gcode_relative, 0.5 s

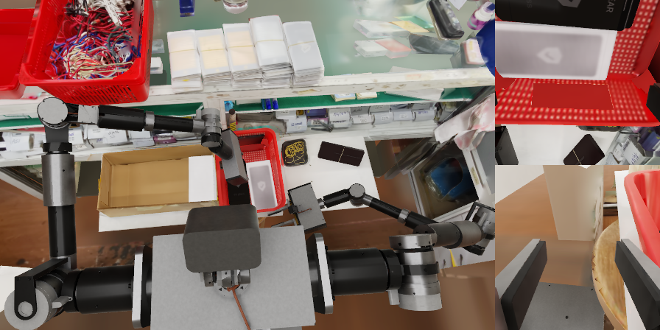R 202 -129 90, -21 95 -24, 98 19 -9, 38. L 370 -39 179, 11 -27 -96, 99 15 7, 82. Camera -33 -34 1250, 36 -2 -93, -7 -100 -1

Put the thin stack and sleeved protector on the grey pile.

T2 G91 G1 X8.9 Y-11.4 Z-17.6 A-0.2 B2.1 C0.5 S82.0
